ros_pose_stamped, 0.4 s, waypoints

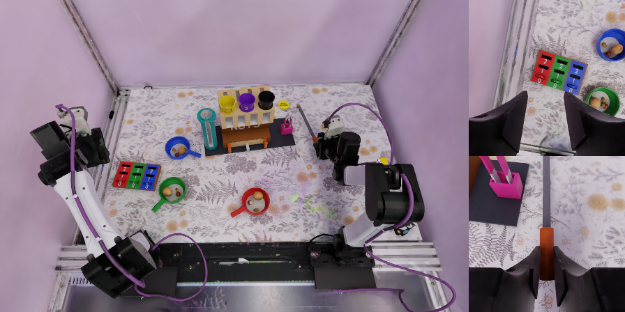R 394 -280 73, 88 24 -41, 26 -96 0, 17. L 247 435 261, 75 14 -65, 19 -98 0, 46. Camera -180 15 967, 50 2 -86, 0 -100 -2
right_pose: {position: {x: 0.3943, y: -0.2801, z: 0.0729}, orientation: {x: -0.834, y: -0.112, z: -0.536, w: 0.073}}
right_gripper: {position: 0.0167}
left_pose: {position: {x: 0.2473, y: 0.4347, z: 0.2609}, orientation: {x: -0.905, y: -0.085, z: -0.416, w: 0.038}}
left_gripper: {position: 0.0458}

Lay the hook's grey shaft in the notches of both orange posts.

right_pose: {position: {x: 0.3478, y: -0.3072, z: 0.1853}, orientation: {x: -0.784, y: -0.298, z: -0.525, w: 0.144}}
right_gripper: {position: 0.0000}
left_pose: {position: {x: 0.2472, y: 0.4346, z: 0.2611}, orientation: {x: -0.904, y: -0.085, z: -0.417, w: 0.038}}
left_gripper: {position: 0.0461}
